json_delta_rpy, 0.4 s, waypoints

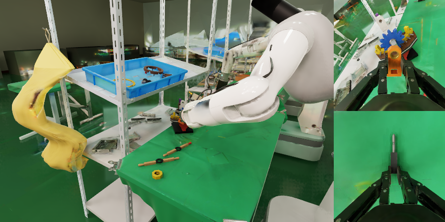R 418 -498 14, 18 -3 -98, -19 -98 0, 13. L 419 90 148, 47 -79 -39, -86 -30 -42, 26. Camera 2 988 551, 47 -81 -35, -86 -51 0

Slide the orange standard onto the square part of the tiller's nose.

{"right": {"position": {"x": -0.1, "y": -0.1, "z": 0.0}, "grip": 0.00}, "left": {"position": {"x": -2.9, "y": -15.8, "z": 8.8}, "rotation": {"roll": -14.9, "pitch": 8.2, "yaw": 6.7}, "grip": 0.14}}
